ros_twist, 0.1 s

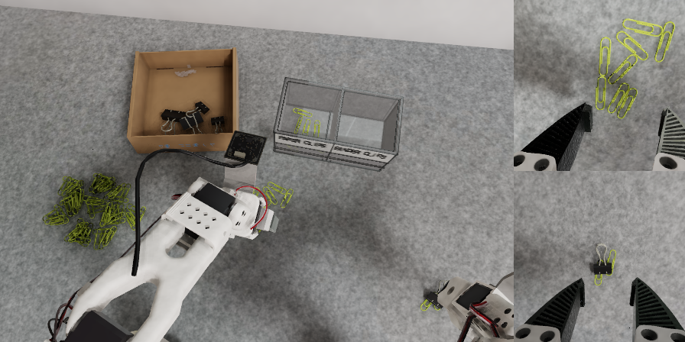R 115 -235 73, 19 -15 -97, -57 -82 2, 36. L 196 18 33, 12 -6 -99, -16 -99 4, 49. Camera 113 -19 497, 31 6 -95, 10 -99 -3

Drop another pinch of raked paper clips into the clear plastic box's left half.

right_twist: {linear: {x: 0.000, y: 0.000, z: 0.000}, angular: {x: 0.00, y: 0.00, z: 0.00}}
right_gripper: {position: 0.036}
left_twist: {linear: {x: 0.002, y: -0.006, z: 0.003}, angular: {x: 0.00, y: 0.00, z: 0.00}}
left_gripper: {position: 0.049}
